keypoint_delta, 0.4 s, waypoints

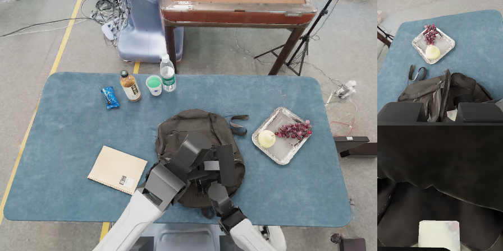R 70 835 133, -29 47 83, 95 0 32, 55. L 75 614 139, 71 65 28, 12 28 -95, 8. Camera 878, 0 92 38, 100 0 0

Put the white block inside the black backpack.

R501494509510497505489497498 L501500500501499503503502494
